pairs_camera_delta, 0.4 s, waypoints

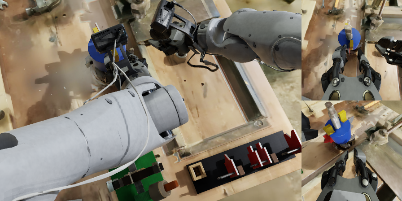R 5 -166 765, -82 -9 56, 31 -90 31, 15. L -75 -103 698, -35 -52 78, 90 -41 13, 30. Camera 798, 0 -32 -95

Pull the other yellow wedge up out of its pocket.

R: position x=+0 y=+0 z=+0 rotation rx=+0.0 ry=+0.0 rz=-0.1 grip=+1 | L: position x=-14 y=-17 z=+28 rotation rx=+0.0 ry=-0.2 rz=+0.0 grip=-1
